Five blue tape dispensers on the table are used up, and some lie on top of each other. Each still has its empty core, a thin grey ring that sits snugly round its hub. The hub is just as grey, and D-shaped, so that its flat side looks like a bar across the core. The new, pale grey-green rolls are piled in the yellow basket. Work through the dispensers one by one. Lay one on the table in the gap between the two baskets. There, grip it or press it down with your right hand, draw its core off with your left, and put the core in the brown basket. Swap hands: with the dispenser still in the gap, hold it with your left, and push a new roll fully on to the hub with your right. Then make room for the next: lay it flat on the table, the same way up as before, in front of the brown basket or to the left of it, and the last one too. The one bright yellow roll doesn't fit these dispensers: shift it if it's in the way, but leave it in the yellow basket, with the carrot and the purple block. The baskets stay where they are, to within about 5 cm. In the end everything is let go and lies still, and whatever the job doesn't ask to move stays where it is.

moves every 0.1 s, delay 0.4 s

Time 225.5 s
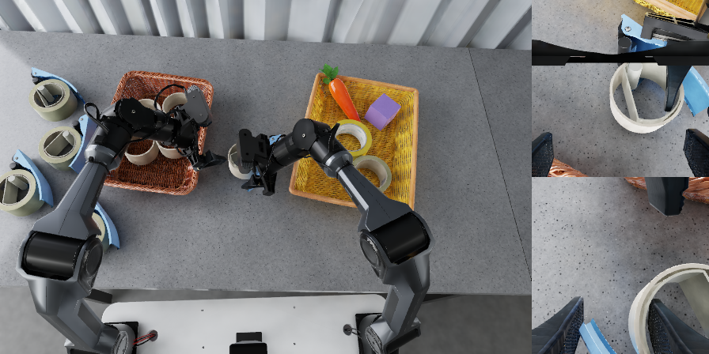C567 R497704333439579495489498599044 L481687347561575526539500408096

R502504492497498499490
R502503492497498499490
R502504495497499499490
R501504499499500499490
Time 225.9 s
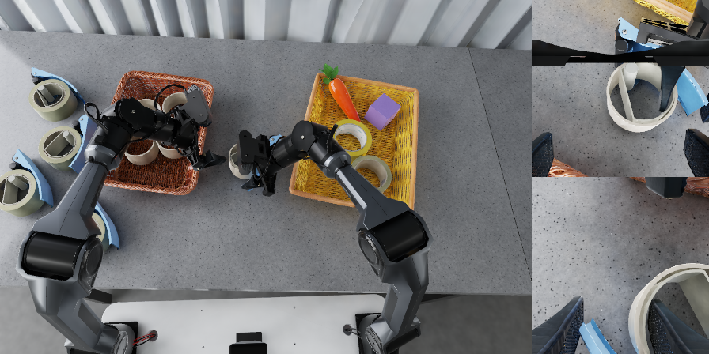C567 R497706334440580496489497599044 L481687347561575526539500408096

R501503499
R501502498
R501502498
R501502498
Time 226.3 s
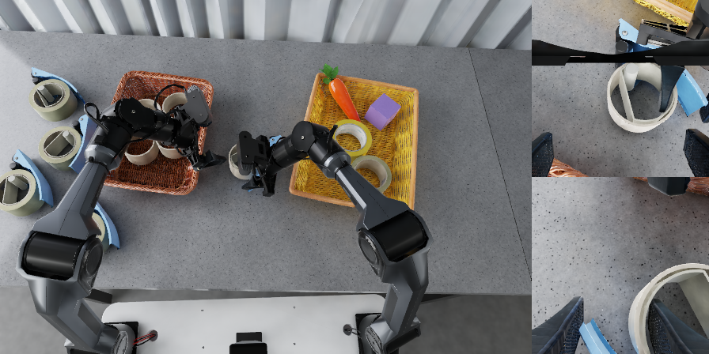C567 R497706334440580495489498599044 L481687347561575526539500408096

R501501498
R501501498
R501501498
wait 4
R501500500499500500522 L504504499500502499500
R500500500500500500522 L507509498500503498500
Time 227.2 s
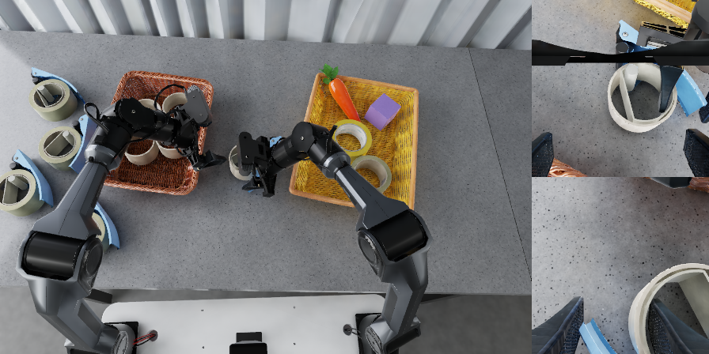C567 R497707333440580495490498599044 L481687347561575526539500408096

R500491500500500500514 L510514498501504497500
R500482501 L512518498501504496500
R502474502500502500500 L514520497500504496500
R503470503500504501500 L515520496500504496500
R512474513500509501500 L512516496499504497500
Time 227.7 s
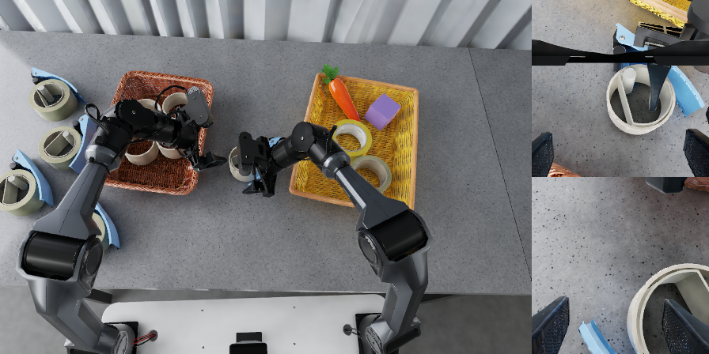C567 R497707334440580495490498599065 L482688346563573525537500407096

R518479522500513501500 L509512497499503498500
R525485530500516501500 L506508497
R528488533500517501500 L505506497
R520492525500513501500 L505505497
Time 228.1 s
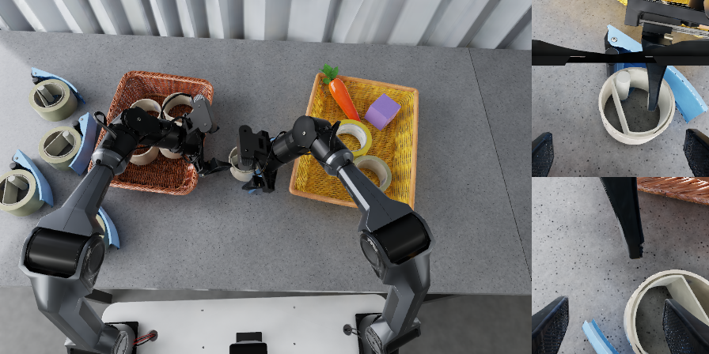C567 R497699334440580497493499600065 L485693346567570524534501406096

R517495523501511501500 L504505497
R515498522501510501500 L504505497
R515499524502511501500 L503504497
R514500523502510501500 L502502497
